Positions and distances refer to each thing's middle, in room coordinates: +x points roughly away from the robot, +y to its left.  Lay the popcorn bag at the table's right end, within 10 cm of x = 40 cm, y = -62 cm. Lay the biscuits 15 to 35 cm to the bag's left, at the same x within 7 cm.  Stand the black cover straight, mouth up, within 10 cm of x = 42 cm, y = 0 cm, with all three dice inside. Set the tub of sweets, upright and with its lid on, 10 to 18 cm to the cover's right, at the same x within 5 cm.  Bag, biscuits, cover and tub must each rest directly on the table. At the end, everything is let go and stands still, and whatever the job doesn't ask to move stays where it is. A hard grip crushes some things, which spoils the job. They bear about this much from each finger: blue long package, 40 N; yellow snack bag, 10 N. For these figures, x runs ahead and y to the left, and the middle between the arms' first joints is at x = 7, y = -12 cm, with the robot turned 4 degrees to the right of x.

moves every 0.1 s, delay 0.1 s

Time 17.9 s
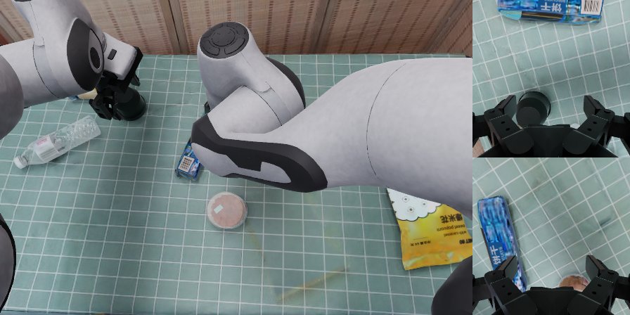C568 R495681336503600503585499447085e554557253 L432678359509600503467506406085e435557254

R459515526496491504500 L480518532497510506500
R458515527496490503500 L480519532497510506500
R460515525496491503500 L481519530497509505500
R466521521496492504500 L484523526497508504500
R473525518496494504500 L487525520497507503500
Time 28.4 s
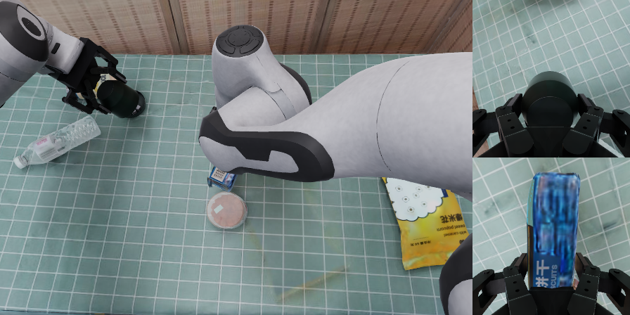C568 R500686332499600497591500458058e557557253 L428672356543590500460519410068e427557254

R536496476503499499490 L514485475504501480490
R539496475504499498490 L514485474504501479490
R541497473504499498490 L515484473505501478490
R537497476504499497490 L514485476505501480490
R540497475505499496490 L513484475505500479490
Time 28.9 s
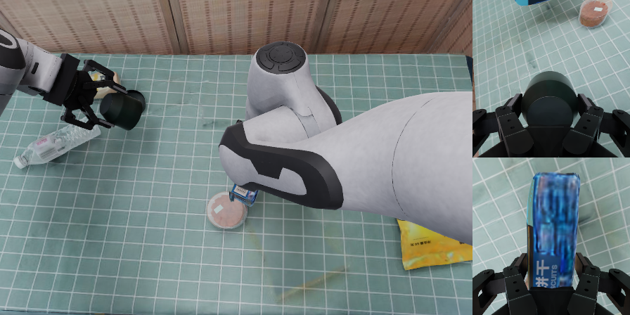C568 R512685323496600496591502458058e554552241 L431670346562578500465528410068e425555251

R542497474505499496490 L514483475505500478490
R537497477504499496490 L513483478506500480490
R542497476504499496490 L512483477506499480490
R544496476504499496490 L512482477506499478490
R540497480504499497490 L511482479506499480490
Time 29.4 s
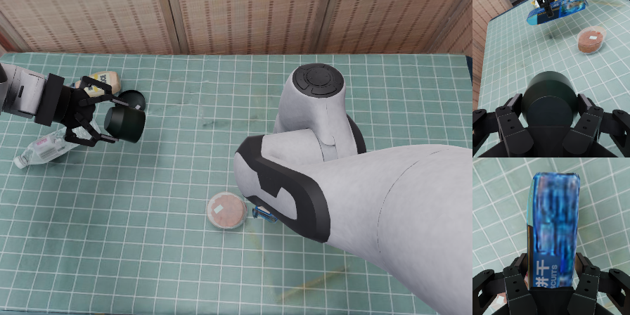C568 R525686314497600496591502459058e547549229 L435669337578562500472535410068e422555250

R540499478504499496490 L510482478507498479490
R539502476504499497490 L510483478507497478490
R532503478504499497490 L509484482507497480490
R532511479504499497490 L509485480506497478490
R531518479504499497490 L509485479506497476490
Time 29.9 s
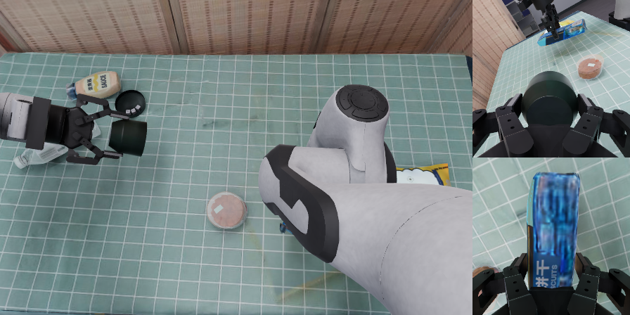C568 R539687307498600497591501458058e543548221 L439665327590543501481541411068e419555250

R523517484503499498490 L507488486506497480490
R517524487 L505491487506497481490
R511528493 L505492490506497481490
R507531496 L505491491506497481490
R504529498 L503493495506496484490
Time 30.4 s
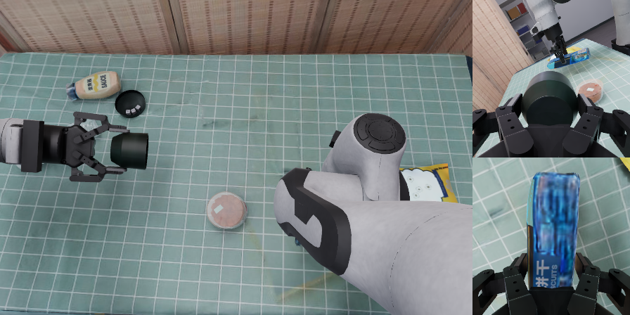C568 R547694301500600500591500458058e544548222 L442662318597522501490544411068e416556251

R500528500 L501494497506496487490
R496524502 L501494499506495488490
R495521502 L501493501506495489490
R493518502 L500493502506495490490
R493516503 L500493502506496491490
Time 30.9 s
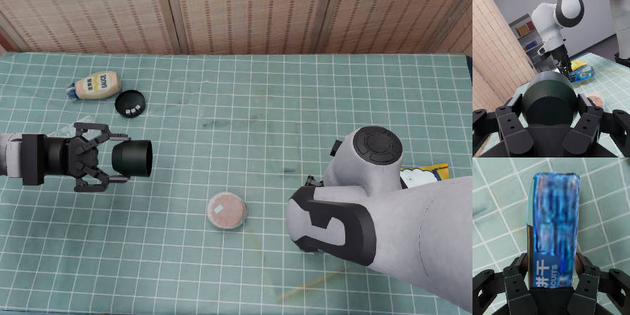C568 R549702300501600499591499460058e552549232 L444662314599511501496546411068e414558254

R493515504 L499494503506496491490
R494514504 L499494503506495491490
R495514505 L499494503506495491490
R494511505 L498495505505495492490
R492508506 L498495506505495494490
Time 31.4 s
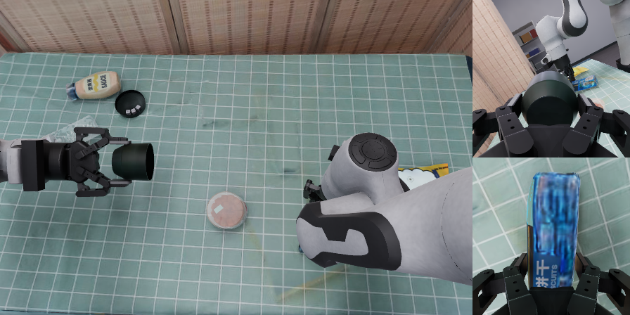C568 R550706300501600499591498459058e558550237 L444661312600505501498546411068e413559255

R490505506 L498496508505495495490
R490503507 L498495509506495495490
R490503506 L498495509506495495490
R491503506 L498495509506495495490
R492503505 L498497506504496496490
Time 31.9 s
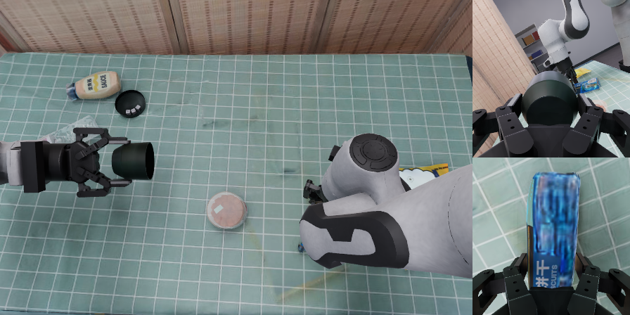C568 R549707300501600500591499459058e560551239 L444660312600503502501548412068e413559255

R494503503 L498499504502498498490
R496503501 L499500502
R496503500
R497503500
R497502500
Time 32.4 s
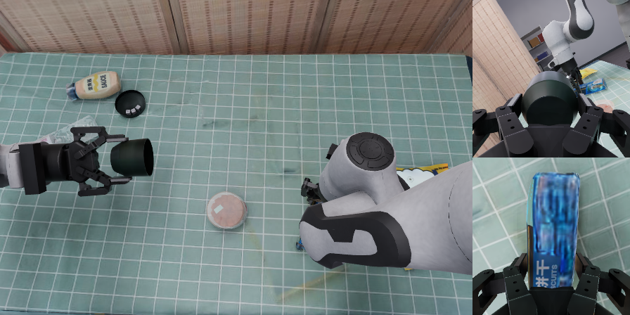C568 R549707301501600500591500459058e560551240 L444660313600500505505550413068e412560256

R497502500
R497502500
R497502499
R497502499
R497502499
R497502499
R497502499
R497502499500500501528
R497502499499500501528
R497502499499500501528
R498502499500500501522
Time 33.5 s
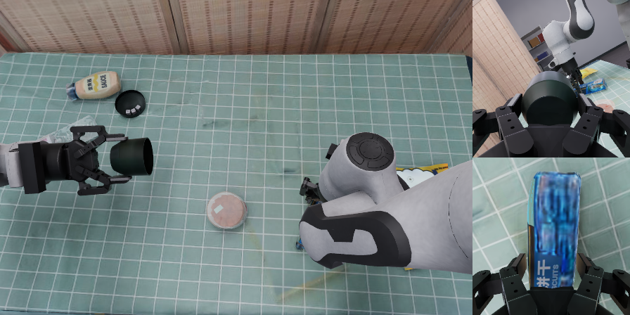C568 R548707301500600500591500459076e561551240 L444660314600500505504550414068e412560256

R500500500500500500510
R502498500
R504497500
R504497500
R504497500
R504497499
R504498499
R504498499
R504482499
R504466499
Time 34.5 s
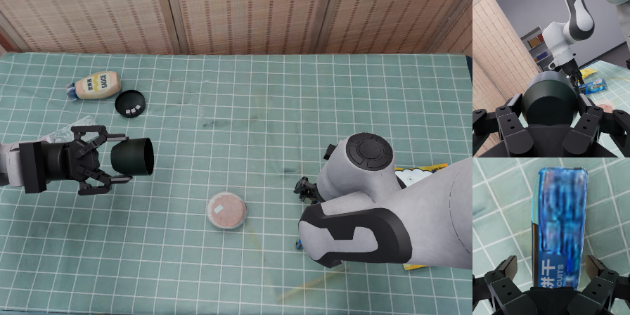C568 R547708301498600500591502459085e560551240 L444660314600500505504550413068e412560256

R502445498499500499500e427486422
R501428497499499499500e418490402
R489424499496502504500e432494409
R475426503495504510500
R466445505493507515500
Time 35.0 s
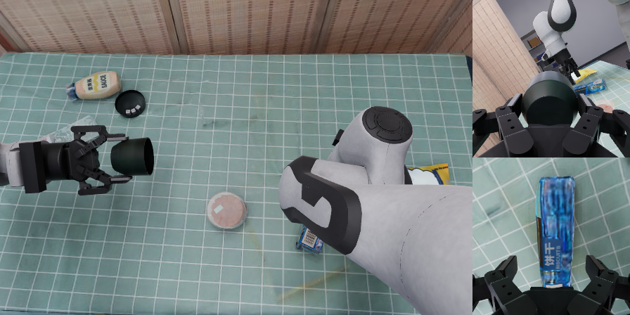C568 R545688302494600494588502453085e544548222 L444660314600500505504550413068e412560256

R462465506491509520500
R461481506488510523500
R460489507487511525500
R457492509486512526500
R455492511485513526500
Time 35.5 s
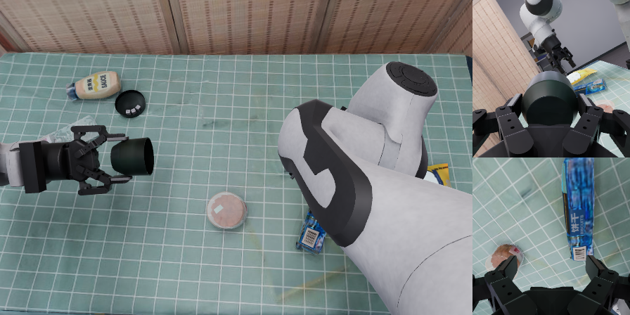C568 R533675303473595484580513441085e541548214 L444660314600500505504550413068e412560256

R454491512485513525500
R454490513485513525500
R455489514485514525500
R456488514485514525500
R457487514485514525500
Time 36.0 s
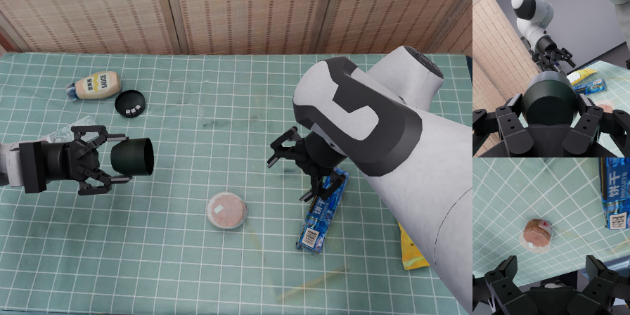C568 R520671304449583476567520428085e547548223 L444660314600500505504550413068e412560256

R457486514486514525500
R457485514486514525500
R458485514485514524500
R459485515485514524500
R460485515485514524500
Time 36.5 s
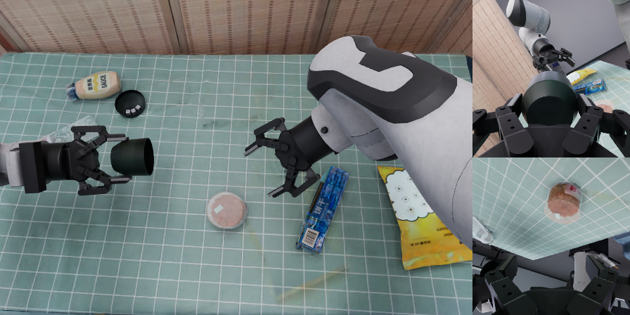C568 R504665307424560474547521414085e554549232 L444660314600500505504550413068e412560256

R460485516486514524500
R460485516486514524500
R459485516486514524500
R458484515485514524500
R455484515485514523500
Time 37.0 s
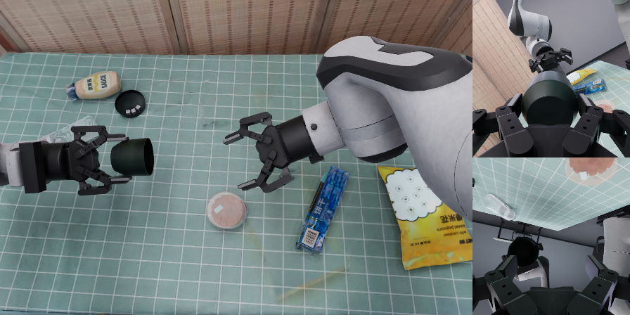C568 R492659310409537479528517406085e558551239 L444660314600500505504550413068e412560256

R452485515485514523500
R449487513487512521500
R450490510488510518500
R454493509490509515500
R465495509492508512500
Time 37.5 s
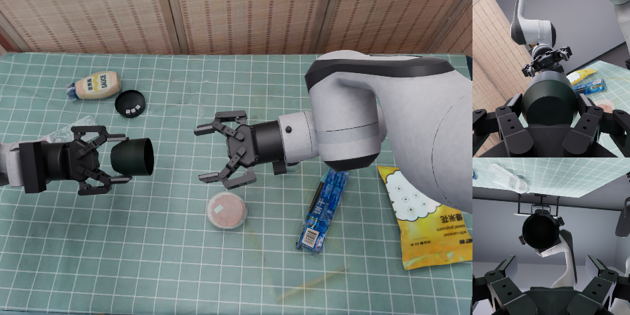C568 R475653312401512488512506401085e560554246 L444660314600500505504550413068e412560256

R471498509495506508500
R476501510497506506500e498508516
R477502511498505504500e497507514
R479503510498505503500
R482505510499504503500
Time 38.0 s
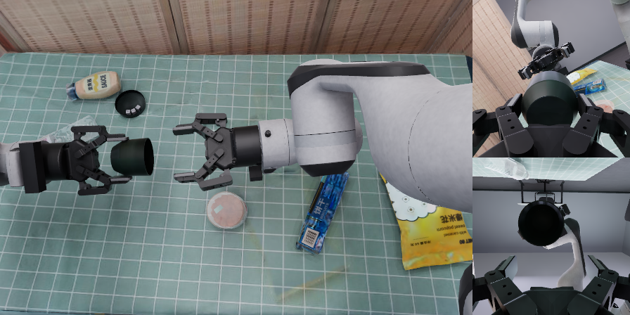C568 R466651312400503491509501400085e559555250 L444660314600500505504550413068e412560256

R485506511499505502500
R486507512499505502500
R486507512499505502500
R485507511499505502500
R487507511499505502500
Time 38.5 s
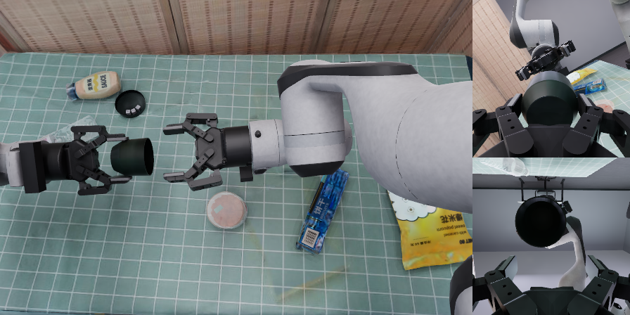C568 R462650312400502492508501400085e558555251 L444660314600500505504550413068e412560256

R490507510499504502500
R492507510500504501500
R494507510500504501500
R494507510500504501500
R494507509500504501500
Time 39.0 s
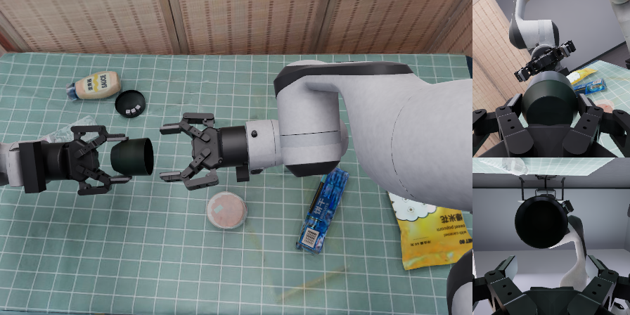C568 R460650312400501492508500400085e558556252 L444660314600500505504550413068e412560256

R494507507500503501500
R495505505
R497503503
hold
hold
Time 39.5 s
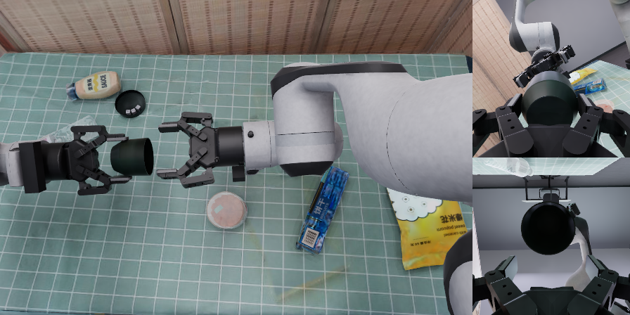C568 R459652314400500495505499400085e559558254 L444660314600500505504550413068e412560256

R501498500
R502498499
R502499499
R502499498
R502499498
R502499498
R502499498
R502499498
R491502499
R480505499
R473509499
R470512500
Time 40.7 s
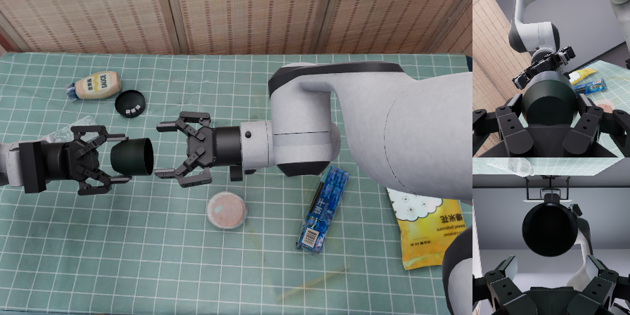C568 R457653315400501496504500400085e558558255 L444660314600500505504550413068e412560256

R474512502
R481515505
R487517507
R491517507499501503500
R492515507499501503500
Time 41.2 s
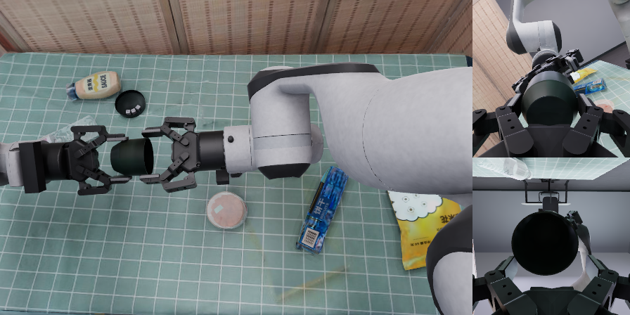C568 R450656313400502495505501400085e557560258 L444660314600500505504550413068e412560256

R493515506
R494515506
R494515506
R494515505
R495513505
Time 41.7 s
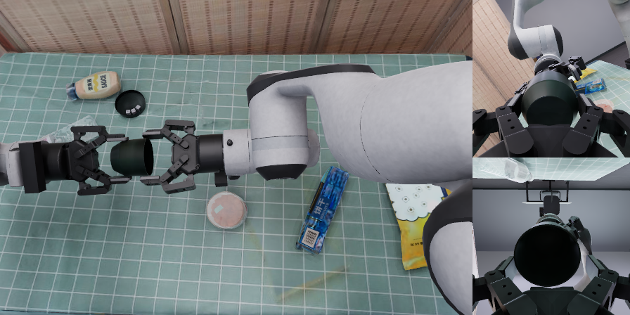C568 R449659314400501496504501400085e558563262 L444660314600501505504550413068e412560256

R495510505
R496508505
R496507505
R496507505499500501460
R496507504499500501460
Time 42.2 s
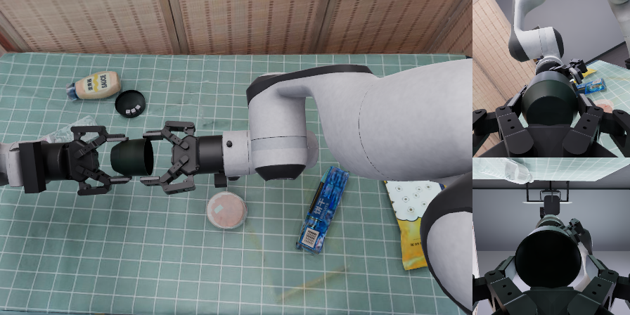C568 R449660314400501496504501400085e558564263 L444660314600501505504550413068e412560256

R496506504499500501460
R496505501499499501460
R497503500500499501460 L502497500
R498502500500499500460 L503496500
L504495499
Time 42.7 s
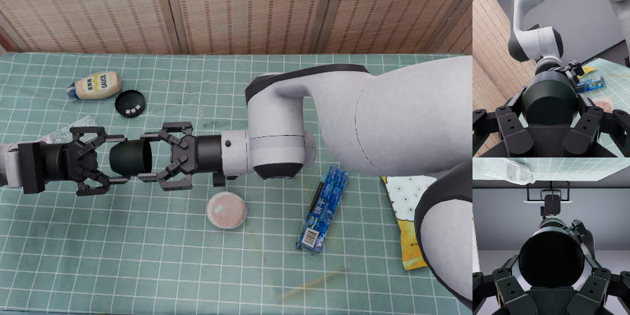C568 R448662315400500496504500400074e558565265 L443661314600502505504549413068e412560256

L504495499
L504495499
L504495499
L504495499
L504495499
L504495499
L504495499
L504495499
L504495499
L504495499
L504495499
L504495499
L504495499
L504495499
L504495499
L504495499
L504495499501500497517
L504495499501500497517
L504495499501500497517
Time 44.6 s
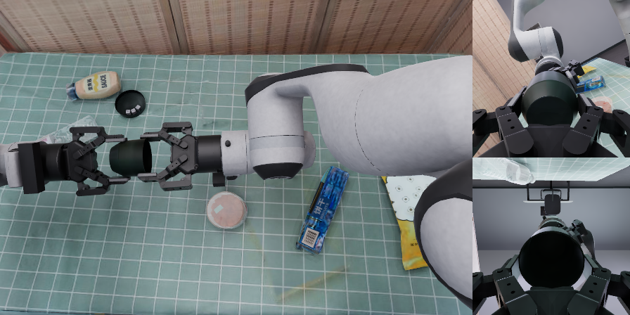C568 R448662315400500496504500400074e558565266 L443661314600502505504549413071e412560256

L502497500501500498512
L497505503
R503498500 L494507504501497503500
R503498499 L494508504500497503500
R503498498 L494508503500498503500
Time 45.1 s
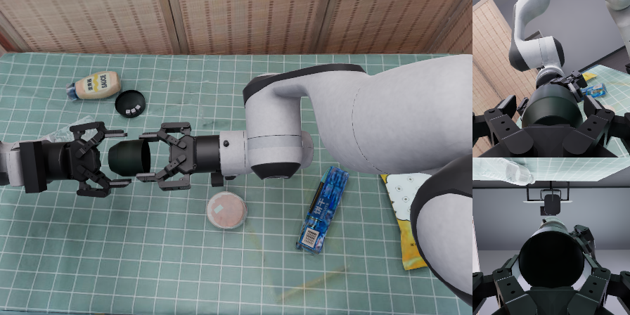C568 R447663315400500496504500400074e558566266 L445658313600498503504550413085e413560256

R503498498 L495506501
R503498498 L497504500
R503498498 L499503500
R509498499500500498490 L485502499
R516499499500500497490 L470501498
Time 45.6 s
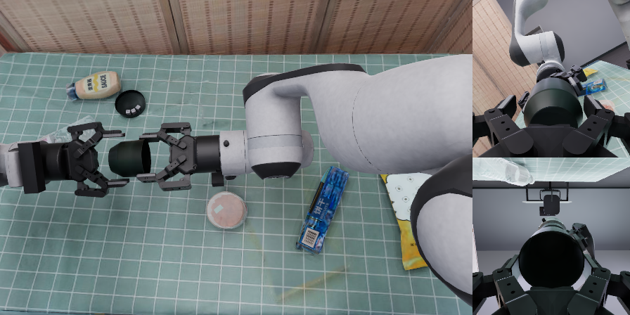C568 R448663315400500495505500400074e558566266 L444660314600500505505550413085e412560256

R516499498500500497490 L468501498
R517502495499501491490 L462504505503505505500
R516505490499500486490 L461507512505509510500
R512504487498500486490 L469508514504510510500
R510504485498500482490 L478514521505512514500
